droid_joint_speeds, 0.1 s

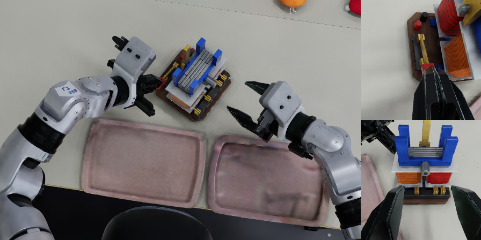R joints -45 -65 30 -3 57 20 35, 338 -87 118, 45 82 -37, 88 -48 0, 50. L joints -62 44 -32 9 -72 60 2, 367 65 57, 46 -54 -70, -55 -80 25, 0. Camera 84 -18 916, 24 3 -97, 14 -99 0

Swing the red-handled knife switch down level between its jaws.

[-0.05, 0.03, 0.02, -0.03, -0.03, 0.02, -0.01, 0.39, 0.06, 0.00, -0.03, 0.00, 0.06, -0.07, -0.04, 1.00]
